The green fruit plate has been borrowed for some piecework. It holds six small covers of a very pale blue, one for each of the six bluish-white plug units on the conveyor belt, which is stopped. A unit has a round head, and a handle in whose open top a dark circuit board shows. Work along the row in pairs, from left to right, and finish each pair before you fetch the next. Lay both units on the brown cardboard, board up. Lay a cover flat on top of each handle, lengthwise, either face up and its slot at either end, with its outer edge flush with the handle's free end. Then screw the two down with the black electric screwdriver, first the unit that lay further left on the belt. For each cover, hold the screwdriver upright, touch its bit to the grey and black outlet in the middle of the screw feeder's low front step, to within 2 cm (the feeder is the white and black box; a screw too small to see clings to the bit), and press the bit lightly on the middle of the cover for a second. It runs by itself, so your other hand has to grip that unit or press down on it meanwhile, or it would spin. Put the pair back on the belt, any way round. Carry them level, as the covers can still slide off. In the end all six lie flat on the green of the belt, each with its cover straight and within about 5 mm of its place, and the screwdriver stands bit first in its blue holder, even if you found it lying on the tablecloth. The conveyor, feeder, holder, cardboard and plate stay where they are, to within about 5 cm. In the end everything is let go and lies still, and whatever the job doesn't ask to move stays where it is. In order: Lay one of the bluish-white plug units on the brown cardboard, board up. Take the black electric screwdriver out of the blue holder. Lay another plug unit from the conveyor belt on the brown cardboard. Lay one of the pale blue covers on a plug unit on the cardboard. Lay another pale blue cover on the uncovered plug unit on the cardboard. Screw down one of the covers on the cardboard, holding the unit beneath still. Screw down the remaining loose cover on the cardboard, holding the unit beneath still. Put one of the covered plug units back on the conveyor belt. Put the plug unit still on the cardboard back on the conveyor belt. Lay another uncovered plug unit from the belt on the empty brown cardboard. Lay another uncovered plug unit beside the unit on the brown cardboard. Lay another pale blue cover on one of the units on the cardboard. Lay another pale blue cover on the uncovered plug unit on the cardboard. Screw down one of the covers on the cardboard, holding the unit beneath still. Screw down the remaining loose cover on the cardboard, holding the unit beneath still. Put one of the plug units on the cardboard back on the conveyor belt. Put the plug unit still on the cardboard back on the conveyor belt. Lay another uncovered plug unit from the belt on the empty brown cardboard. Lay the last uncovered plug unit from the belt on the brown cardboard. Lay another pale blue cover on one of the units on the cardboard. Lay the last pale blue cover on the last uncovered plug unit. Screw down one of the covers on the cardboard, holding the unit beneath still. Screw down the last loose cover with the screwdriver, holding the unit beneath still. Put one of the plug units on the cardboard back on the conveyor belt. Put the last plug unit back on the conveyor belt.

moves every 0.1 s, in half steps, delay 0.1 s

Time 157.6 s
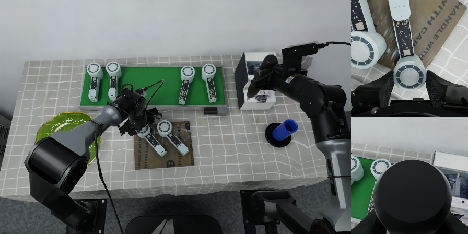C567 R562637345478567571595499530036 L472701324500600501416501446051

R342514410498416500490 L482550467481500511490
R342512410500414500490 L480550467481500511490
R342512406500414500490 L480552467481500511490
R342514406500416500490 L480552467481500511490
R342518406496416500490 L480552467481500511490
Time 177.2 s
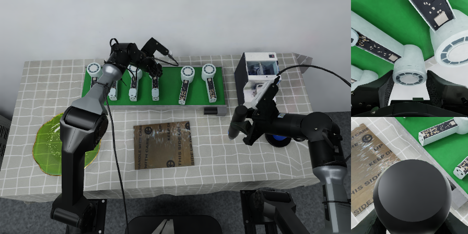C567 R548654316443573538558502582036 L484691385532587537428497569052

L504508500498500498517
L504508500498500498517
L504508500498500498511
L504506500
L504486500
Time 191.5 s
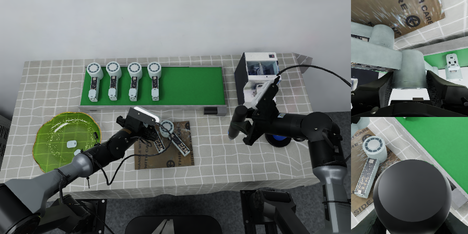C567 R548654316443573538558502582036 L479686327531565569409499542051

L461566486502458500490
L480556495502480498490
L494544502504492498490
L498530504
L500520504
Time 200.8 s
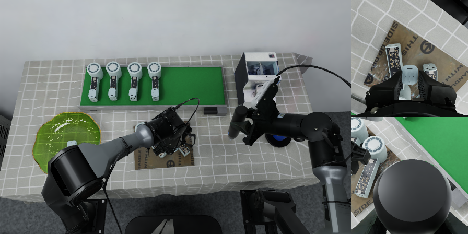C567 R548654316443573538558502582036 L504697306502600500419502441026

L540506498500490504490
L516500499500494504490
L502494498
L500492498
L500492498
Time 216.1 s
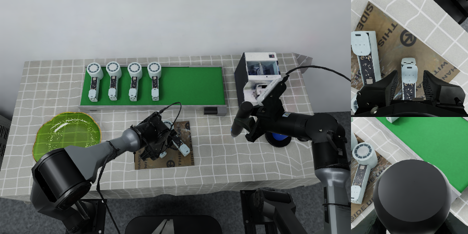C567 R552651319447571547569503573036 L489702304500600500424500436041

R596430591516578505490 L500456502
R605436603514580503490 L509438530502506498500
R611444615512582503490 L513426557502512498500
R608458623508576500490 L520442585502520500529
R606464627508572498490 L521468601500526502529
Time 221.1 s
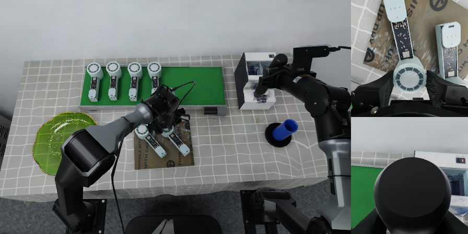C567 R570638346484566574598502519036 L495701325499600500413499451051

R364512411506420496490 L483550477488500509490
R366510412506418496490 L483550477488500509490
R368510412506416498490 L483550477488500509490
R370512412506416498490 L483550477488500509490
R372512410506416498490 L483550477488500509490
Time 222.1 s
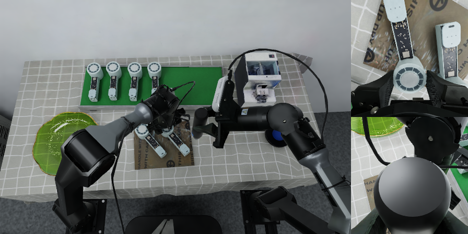C567 R516646308425564516521500598036 L495701325499600500413499451051

R469562483502482500490 L485550479490500510490
R484552499502494500490 L485550479490500510490
R492528506 L485550479488500509490
R494512506 L483550479488500509490
R496504506 L483550477488500509490
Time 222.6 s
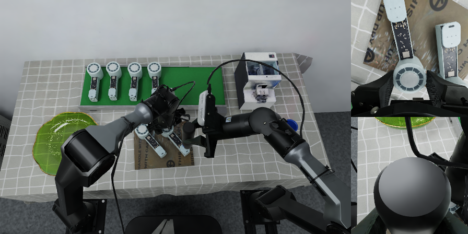C567 R511656304424565507509500600036 L495701325499600500413499451051

R496504504 L485550479490500510490
R496504504 L485550479490500510490
R496504504 L485550479488500509490
R496504504 L483550479488500509490
R496504504 L483550477488500509490
R496504504 L485550479490500510490
R498502502 L485550479488500509490
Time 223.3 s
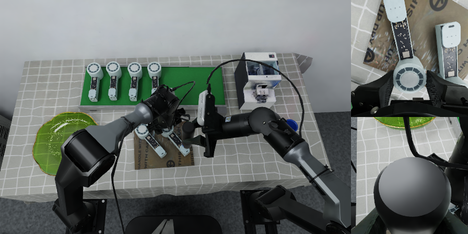C567 R510656305424564507509500600036 L495701325499600500413499451051

L485550477488500509490
L483550477488500509490
L485550479490500510490
R498504502 L485550479490500510490
R498508504 L485550479488500509490
R498510506 L483550477488500509490
R498512506 L483550477488500509490
R498512504 L485550479490500510490
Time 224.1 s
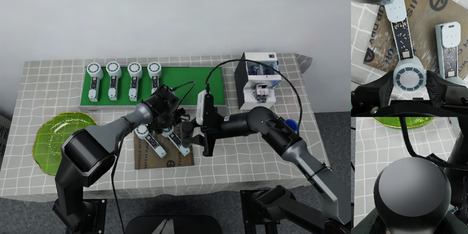C567 R510657305424564507509500600036 L495701325499600500413499451051

R498514502 L485550479488500509490
R500514502 L483550477488500509490
R500514500 L483550477488500509490
R500512500 L485550479490500510490
R500510500 L485550479488500509490
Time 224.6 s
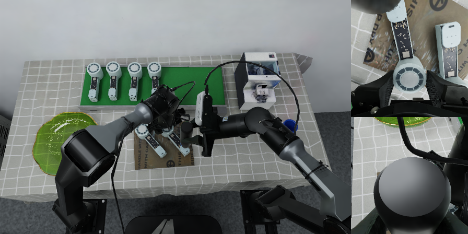C567 R509660306424564507509500600036 L495701325499600500413499451051

R508534494496496492490 L483550477488500509490
R519562487491494482490 L483550477488500509490
R517558487491494484490 L485550479490500510490
R517554489491494486490 L485550479488500509490
R517552489493496486490 L485550477488500509490
R517550487493494486490 L483550477488500509490
R517550487493494486490 L485550479490500510490
R517550487493496486490 L485550479490500510490
R517550487493494486490 L485550479488500509490
R517550489493494486490 L483550479488498509490
R517550489493496486490 L483550477488500509490
R517550487493496486490 L485550479490500510490
R517550487493494486490 L485550479490500510490
R517550489493496486490 L483550477488500509490
R517552489493496486490 L483550477488500509490
R517550487493496486490 L483550477488500509490
R517550489493496486490 L483550477488500509490
R517552489493496486490 L483550477488500509490
R517552489491496486490 L483550477488500509490
R517552489493494486490 L483550477488500509490
R517552489493496486490 L483550477488500509490
R517550487493494486490 L483550477488500509490
R504498496498498498490 L485550479488500509490
R494446504506504510490 L485550479490500510490
R494418504504502508490 L485550479490500510490
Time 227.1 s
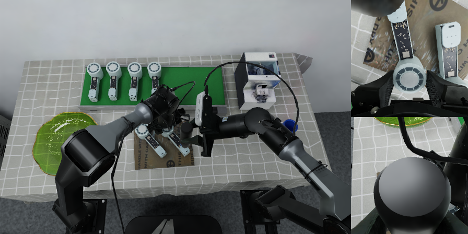C567 R509660306423564507509499600036 L495701325499600500413499451051

R496390504504502506490 L485550479488500509490
R525386511500514504490 L492522490496500504490
R555398521498528500490 L504494500502500496490
R594432546496552500490 L504498500502500496520
R619460568496568500490 L502502498500500498520
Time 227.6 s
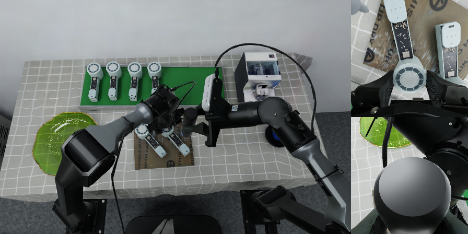C567 R512641310422561516519499598036 L495701325499600500413499451054

R630478578496576500490 L502504498500500498513
R632488578496578500490
R632490578498582500490 L500482498
R634488582500584500490 L500460496
R638486585502584500490 L472446497
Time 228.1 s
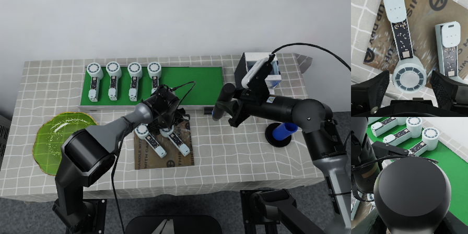C567 R537638326440563550565502576036 L495701325499600500413499451069

R642484587504584500490 L444438493
R644478587506582500490 L412458490
R646476591506582498490 L393484483498498500500
R646478591506578498490 L403500483498496502500
R646480591506574498490 L423502486
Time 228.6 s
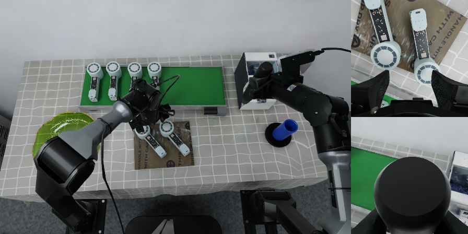C567 R564637343476564573595502530036 L480692324498600499413498451069

R623494574508558496490 L460500494
R597508557508544494490 L486498497
R561516533508526494490
R535520518508514494490
R520510509506506494490 L504500498
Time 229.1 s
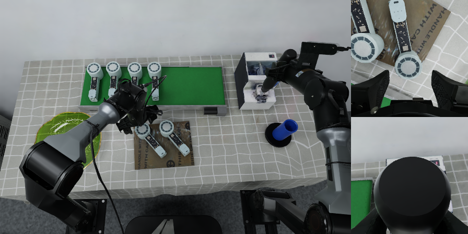C567 R582641354500565576600502498036 L472692323498600499414497450069

R516498507506504494490 L504500498
R516486507508504494490 L504500498
R516484507508504494490
R514484507508504494490
R514484507506504494490
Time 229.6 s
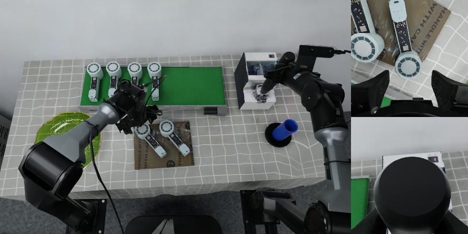C567 R583644354501565576600502497036 L472692323498600499414498450069

R514484507508504494490
R514484507508504496490
R514484507508504496490
R512484505506502496490
R512484505506502496490
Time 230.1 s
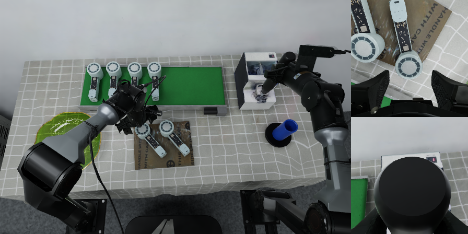C567 R583644354501565576600501497036 L472692323499600500414499449069

R512484505506504496490
R512484505506502494490
R512484505506502494490
R512484507506502494490
R512484507506502496490
R512484505506502496490
R512484505506502496490
R512484505506502494490
R510484504506502494490
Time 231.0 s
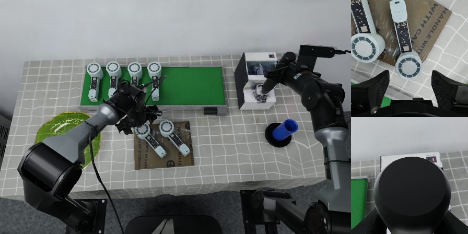C567 R583644354501565576600502497036 L473692323499600500414499449069

R512484505506502494490
R512484505508504496490
R512484505508504496490
R512484505506502496490
R512482505506502494490
R510482504508502494490
R518492511508508494490 L500520502
R527502517508512496490 L502540502
R525512517508512496490 L502552502
R519518513506506494490 L502558502
R514508509506504494490 L502546500
R512500507506502494490 L502536500
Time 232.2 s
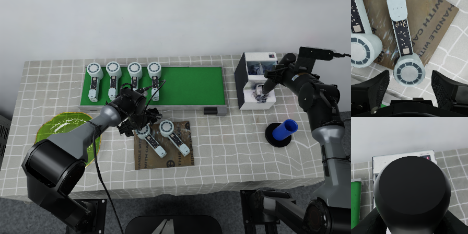C567 R585647356505564576600502492036 L473699323499600501414500449069

R512500507504502494490 L502522500
R512500505504502494490 L502514500
R512472503504502494490 L500508498498498500468
R510444502502502494490 L500504498498498500468
R475428483502486494490 L500502498498500500483
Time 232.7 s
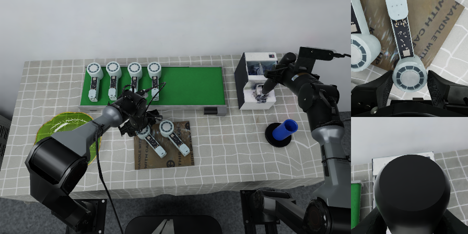C567 R585646356505564576600502492036 L473701324500600501414500449053

R438420463506470494490 L500502498498500500488
R397448441506450494490 L491528484490500506488
R369470426506438496490 L482554467479500511488
R360490419506430496490 L481550469481500511490
R356502417506426496490 L483546471483500511490
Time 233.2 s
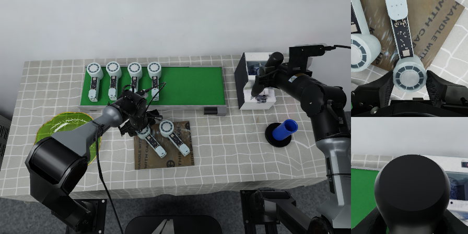C567 R567638347483564575598502520036 L473701324500600501414500449051

R356504417506422496490 L483546471483500511490
R358504417508420496490 L483546471484500509490
R358504415508420498490 L483546471482500509490
R358504415506420498490 L483546471483500511490
R358504413506422498490 L483546471483500511490
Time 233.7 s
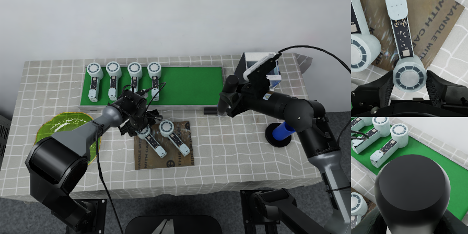C567 R536641330445563554571501570036 L473701324500600501414500449051

R358510415504422498490 L483546471484500509490
R358512419504424500490 L483546471483500511490
R358510419504426500490 L483546471483500511490
R358510421504430500490 L483546471484500509490
R360514419504432500490 L483546471482500509490
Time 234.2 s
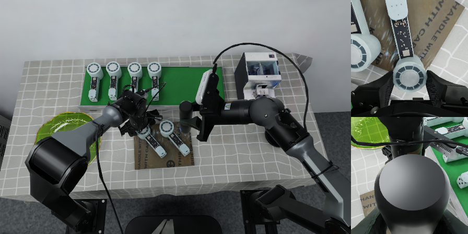C567 R505645313425563517523501597036 L473701324500600501414500449051

R395534439502450500490 L483546471483500511490
R430554459502466502490 L483546471483500511490
R465554480502484502490 L483546471483500511490
R484546497504494502490 L483546471483500511490
R496524504 L483546471484500509490
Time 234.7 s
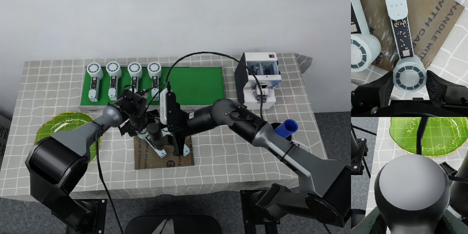C567 R488654302423563494493501600036 L473701324500600501414500449051

R500506504 L483546471481500511490
L483546471483500511490
L483546471483500511490
L483546471484500509490
L483546471484500509490
L483546471483500511490
L483546471484500509490
R500500502 L483546471484500509490
R498504504 L483546471483500511490
R498508506 L485544473484500509490
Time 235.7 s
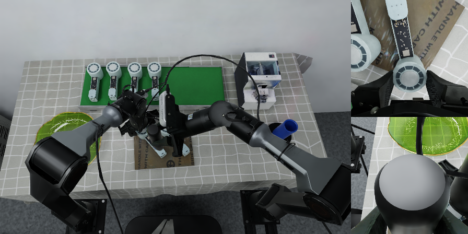C567 R487657302422563494493500600036 L473701324500600501414500449051

R498510504 L483544471484500509490
R498514504 L483546471483500511490
R498516504 L483546471483500511490
R500516502 L483546471484500509490
R500516502 L483546471484500509490
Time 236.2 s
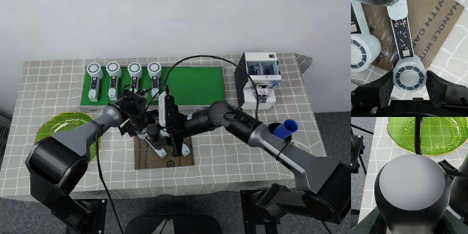C567 R487658303422562495492499600036 L473701324500600501414500449051

R500514502 L483546471483500511490
R500512502 L483544473484500509490
R506538498496498490490 L483546471484500509490
R514564495493496482490 L483546471483500511490
R512556495493496484490 L483546471483500511490
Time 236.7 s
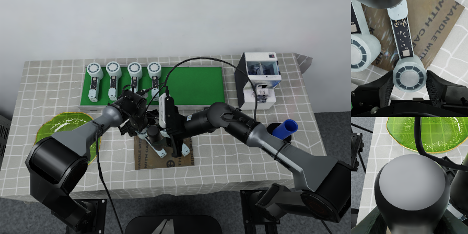C567 R487660303422563494492499600036 L473701324500600501414500449051

R512552495495496486490 L483546471484500509490
R512552495495496486490 L483546471484500509490
R512552495495496486490 L483546471483500511490
R512552495495496486490 L483544473484500509490
R512552495495496486490 L483544471484500509490
R512552495495496486490 L483546471483500511490
R512552495495496486490 L483546471483498511490
R512548495495496486490 L483546471484500509490
R512548495495496486490 L483546471484500509490
R512548495493498488490 L483546471484500509490
R512548495495498488490 L483544473484500509490
R510548492495496486490 L483544473484500509490
R512548495495496486490 L483544473484500509490
R512548495495498488490 L483546471483500511490
R510548494495496486490 L483546471483500511490
R512548493495496486490 L483546471484498509490
R512548493495496488490 L483546471484500509490
R510548494495496488490 L483546471483500511490
R510548494495496486490 L483544471484500509490
R502492500498500500490 L483546471484500509490
R492434506503504514490 L483546471483500511490
R492406504501504512490 L485544473484500509490
R494378504502504510490 L483544473484500509490
R528368507502510508490 L493520486492500506490
R561376513500516504490 L502494502500500500490
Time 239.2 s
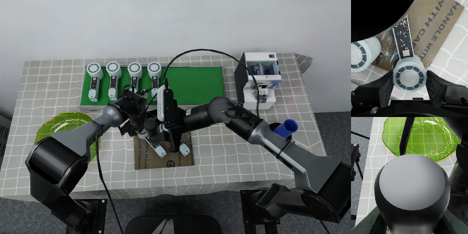C567 R486650305421561497495498600036 L473701324500600501414500449051

R607412527500528504490
R632442538500536504490
R648464543500544504490 L500502498498500500514
R650474543498548504490 L500502498498500500513
R648476539498554504490 L500502500506504504508
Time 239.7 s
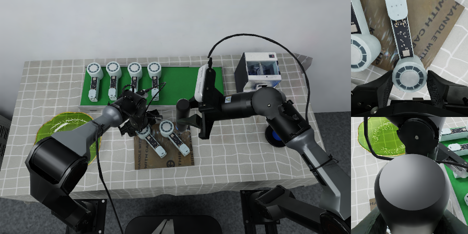C567 R509638314422560515519500598036 L473701323500600501414500449058

R648476537500558504490 L498502500512510509500
R649474529500564504490 L498502502521518513500
R651476525500570504490 L498498506531524515500
R645478517500576504490 L498496510543532518500
R640480513500578504490 L500494510553538519500
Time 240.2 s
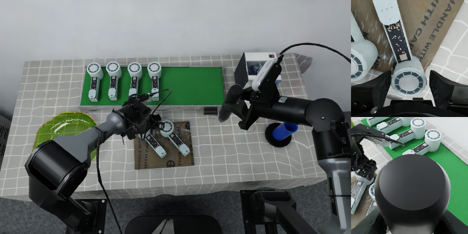C567 R542636323436560548561500580036 L473702323493599511409499459062

R634480506500580502490 L499492512557542517500
R630480502500580502490 L503492512557542513500
R626478502502582502490 L505490512548534508500
R626476502504584502490 L505490512538526504500
R628476500506586500490 L506490510528520501500
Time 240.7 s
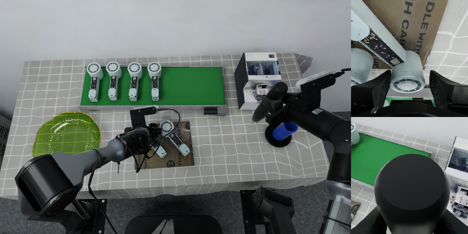C567 R570635324471563572593502536036 L473702323490588547401498485062

R630474500506588498490 L506492508524516499500
R628474500508584498490 L504492504516510499500
R626470500510580496490 L504494504510504498500
R606474501512564495490 L504494502504502498475
R590480502512552495490 L500494502502500498475
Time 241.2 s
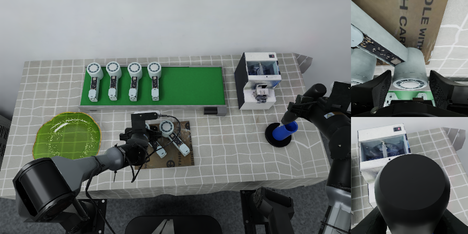C567 R594636323515565574598501479036 L474702324495582558400499493057

R570490505512536495490 L500496502502500500487
R556500507510526494490 L500496502502500500487
R538496506508514494490 L500482502502500500487
R522486505508508494490 L500468502
R514476507510504494490 L502436506
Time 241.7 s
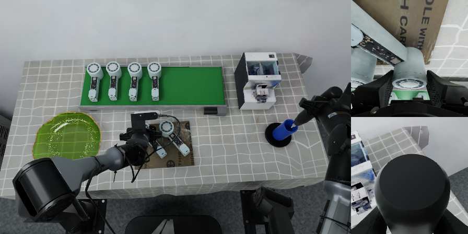C567 R605639323530565570592500460036 L474701324495582557400499493051

R510474506510502494490 L503408512
R510476506510502494490 L512388533504502500490
R508476506508502494490 L518382549504506500490
R506476506508502496490 L531402574504508500490
R506476506510502496490 L540422592504510500490
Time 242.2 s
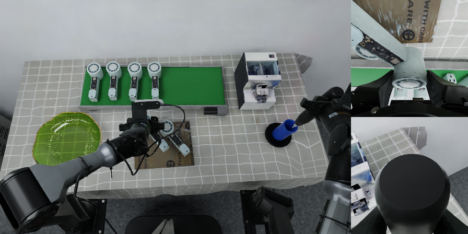C567 R606639323531564570591500459036 L477685329498582558400500496051

R508476506510502496490 L547448604504512502490
R506476506508502496490 L549464608502514502490
R506474506508502494490 L553474611502514502490
R506474506508502494490 L553478611502514500490
R506474506510502496490 L555480611504514500490
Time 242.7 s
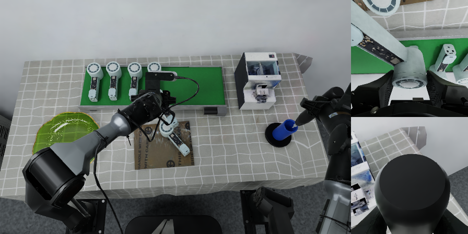C567 R606639323531565570591500459036 L488678350502582558400499505051

R506474506510502496490 L555480613504514500490
R506474506510502496490 L555486613504514500490
R506474506510502496490 L553492611504514500490
R506474506510502496490 L549506602504514500490
R506474506510502496490 L544516594504514500490
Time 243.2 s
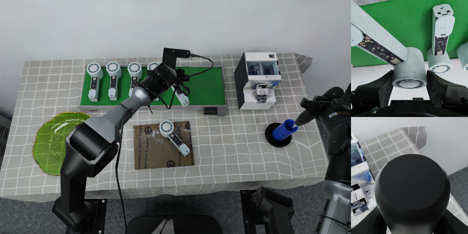C567 R606639323531565570591500459036 L500680372508582557401498515051

R506474506510502494490 L531526570504510498490
R506474506508502494490 L518532547504506498490
R504478506508502496490 L507526526
R504478504508500496490 L505514518506500496490
R504478504508500496490 L505500516508500494490
